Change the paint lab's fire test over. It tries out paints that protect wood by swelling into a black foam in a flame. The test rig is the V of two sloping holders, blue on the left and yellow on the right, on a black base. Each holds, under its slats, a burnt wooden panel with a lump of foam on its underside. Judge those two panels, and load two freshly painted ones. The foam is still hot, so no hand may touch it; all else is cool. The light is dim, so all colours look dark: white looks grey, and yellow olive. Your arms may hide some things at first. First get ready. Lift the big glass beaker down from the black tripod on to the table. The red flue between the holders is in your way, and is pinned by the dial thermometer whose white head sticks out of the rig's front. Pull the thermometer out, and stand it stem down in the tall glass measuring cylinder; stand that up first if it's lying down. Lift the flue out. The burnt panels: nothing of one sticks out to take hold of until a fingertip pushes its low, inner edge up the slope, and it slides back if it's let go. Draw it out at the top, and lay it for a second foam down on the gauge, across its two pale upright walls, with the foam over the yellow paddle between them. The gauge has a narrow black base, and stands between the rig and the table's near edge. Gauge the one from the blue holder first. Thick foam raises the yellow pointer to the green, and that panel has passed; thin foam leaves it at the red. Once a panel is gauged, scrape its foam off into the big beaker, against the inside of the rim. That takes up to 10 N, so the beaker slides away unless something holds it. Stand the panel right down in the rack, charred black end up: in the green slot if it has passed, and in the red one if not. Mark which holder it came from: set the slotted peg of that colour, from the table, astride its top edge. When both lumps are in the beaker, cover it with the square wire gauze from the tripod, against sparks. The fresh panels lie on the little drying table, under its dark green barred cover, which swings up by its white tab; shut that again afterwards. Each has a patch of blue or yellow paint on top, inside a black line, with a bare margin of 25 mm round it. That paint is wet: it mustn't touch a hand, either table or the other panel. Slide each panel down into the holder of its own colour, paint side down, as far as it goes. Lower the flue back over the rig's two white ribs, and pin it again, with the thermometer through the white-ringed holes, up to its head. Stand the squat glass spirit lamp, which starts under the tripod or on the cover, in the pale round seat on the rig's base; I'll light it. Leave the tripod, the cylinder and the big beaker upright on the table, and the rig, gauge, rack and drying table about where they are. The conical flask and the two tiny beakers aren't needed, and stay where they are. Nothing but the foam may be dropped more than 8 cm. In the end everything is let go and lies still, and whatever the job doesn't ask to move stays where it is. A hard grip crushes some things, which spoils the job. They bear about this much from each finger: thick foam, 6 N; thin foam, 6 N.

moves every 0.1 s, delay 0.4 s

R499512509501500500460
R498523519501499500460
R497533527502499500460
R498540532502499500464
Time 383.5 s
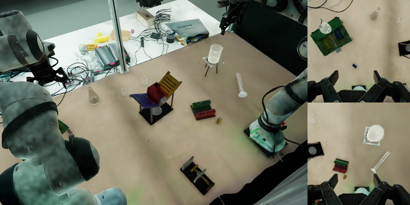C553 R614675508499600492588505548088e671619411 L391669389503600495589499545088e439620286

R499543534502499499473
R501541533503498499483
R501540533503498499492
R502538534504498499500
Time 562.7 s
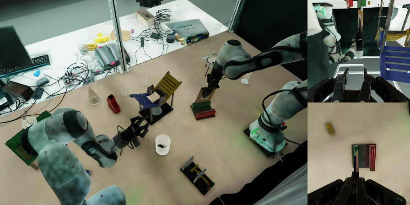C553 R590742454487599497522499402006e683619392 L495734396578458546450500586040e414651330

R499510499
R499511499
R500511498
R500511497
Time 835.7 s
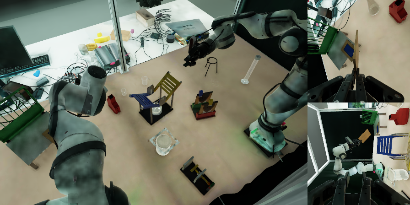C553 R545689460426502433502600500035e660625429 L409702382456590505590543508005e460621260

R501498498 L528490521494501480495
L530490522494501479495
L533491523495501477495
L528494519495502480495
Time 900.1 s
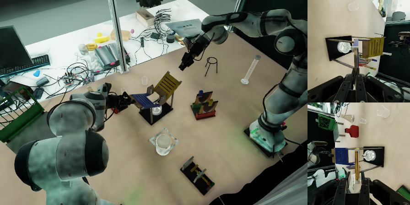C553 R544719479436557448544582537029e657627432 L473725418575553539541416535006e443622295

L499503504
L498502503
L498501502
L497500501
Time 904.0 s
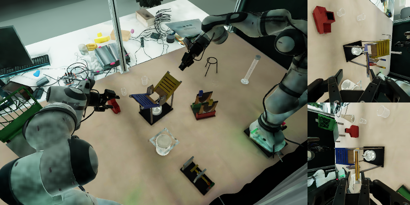C553 R544719479436557448544582537029e657627432 L447718412567566535558425532070e438620286

L458494503495503511500
L455496503495503513500
L449496503494504515500
L458496504495502511500
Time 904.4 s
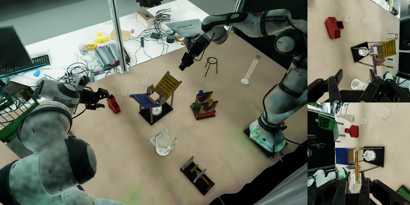C553 R544719479436557448544582537029e657627432 L437715411561573532567432530070e437620286

L456496504495502512500
L453496503495502513500
L448495503495503515500
L457495503496502512500
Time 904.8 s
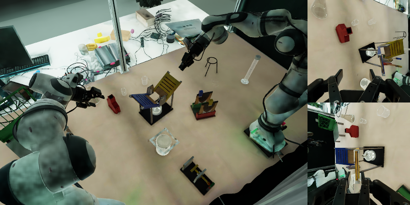C553 R544719479436557448544582537029e657627432 L426714411554580528575440528070e436620287

L456494503496503512500
L453495503496504513500
L446494503495505515500
L455495503496504512500
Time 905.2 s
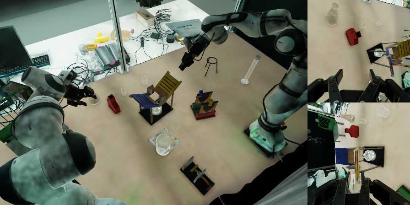C553 R544719479436557448544582537029e657627432 L414713411546586525582449527070e436621290

L454495503496504513500
L451495503496504514500
L446493502496505515500
L456493503496504512500
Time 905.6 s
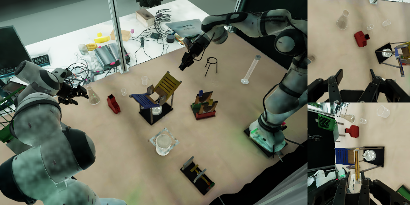C553 R544719479436557448544582537029e657627432 L403712410537590522587458524070e435622292

L454493502496504513500
L451493502496504514500
L445492502496504516500
L455493503496503513500
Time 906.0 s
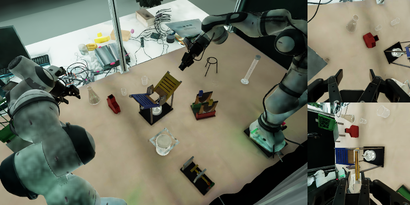C553 R544719479436557448544582537029e657627432 L391710410528594519592468521070e434623296

L453492503496503513500
L450492503496504514500
L444491503496505516500
L454492503497504513500
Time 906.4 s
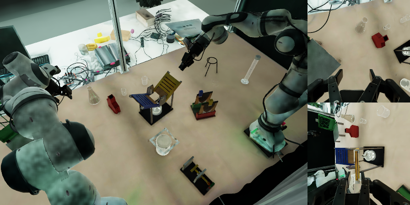C553 R544719479436557448544582537029e657627432 L380709410518597516596479518070e433624299

L452492504497503513500
L449491504497504515500
L442490504497504517500
L452491506498503514500e498509519
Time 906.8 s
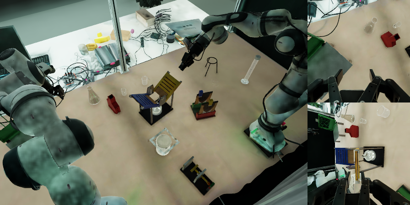C553 R544719479436557448544582537029e657627432 L368708409509599513598489514070e432625302

L451491506498503514500e498510520
L448490507498504516500
L443489508497505518500
L455489508498504515500
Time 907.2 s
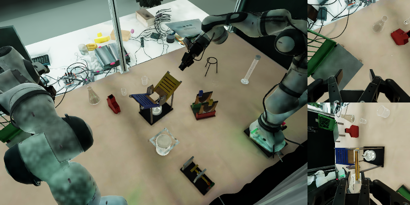C553 R544719479436557448544582537029e657627432 L356707408499599511599499510070e430627305

L453489507497504515500
L450488507498504516500
L442487506497504518500
L452488505498503515500
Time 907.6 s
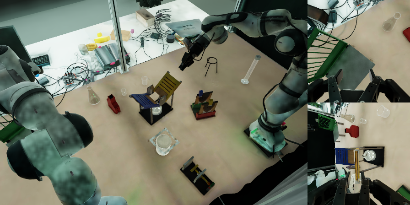C553 R544719479436557448544582537029e657627432 L344706408490599510599510506070e429629308

L451488505498504515500
L449487506498504516500
L443486506497505518500
L453487506497504515500
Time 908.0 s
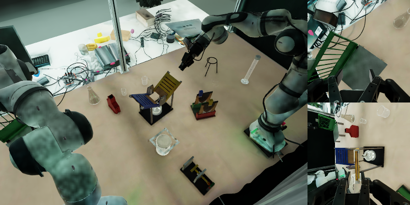C553 R544719479436557448544582537029e657627432 L333704408479597509598521502070e428631312

L452487506497504515500
L449486506498504516500
L446485506498505517500
L454486506498504515500
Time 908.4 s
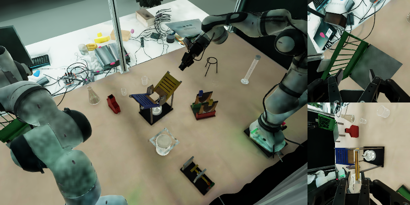C553 R544719479436557448544582537029e657627432 L321703408469595509595531497070e426633315

L458486506497503514500
L463486507498503513500
L466486508498503513500
L469487507498503512500
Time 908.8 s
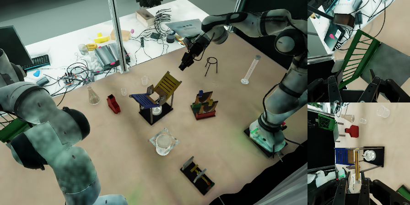C553 R544719479436557448544582537029e657627432 L309702408460591509591541493070e423636318

L472487506498503511500
L476487506498502509500
L478487507499502509500
L479487507499502509500
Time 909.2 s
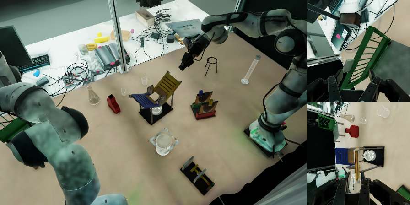C553 R544719479436557448544582537029e657627432 L301701408453588509587548490070e421638320

L480487507499502509500
L481488506499502508500
L484488506499501507500
L486488506499501507500
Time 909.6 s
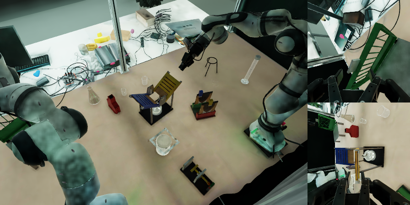C553 R544719479436557448544582537029e657627432 L296700408449586509585551489070e420639321

L489489507499501506500
L490489507499501506500
L491489507499501506500
L491489507499501506500
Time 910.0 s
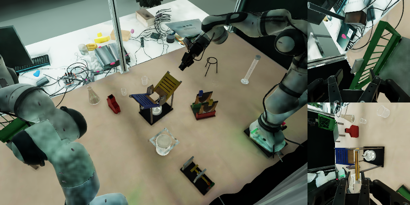C553 R544719479436557448544582537029e657627432 L294700407447585509584553488070e419640322

L492491506500500505500
L495494504
L497497502
hold
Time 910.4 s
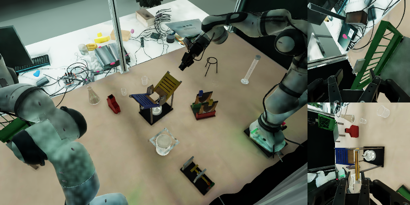C553 R544719479436557448544582537029e657627432 L293699408446583509582555487070e419641322

hold
hold
L502500500
L502501500
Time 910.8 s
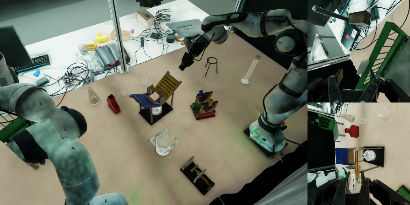C553 R544719479436557448544582537029e657627432 L291697409443581509580558486070e419642323

L502501499
L501501499
L501501499
L501501499
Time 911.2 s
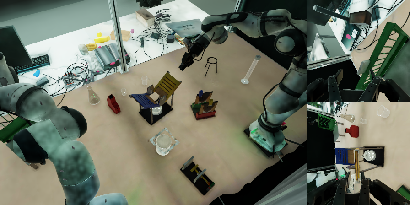C553 R544719479436557448544582537029e657627432 L291697410442581509580558487070e419642323

L501501499
L496515501
L490529503500501499500
L488532504
L492537503
L498539502
L503528502502501498500
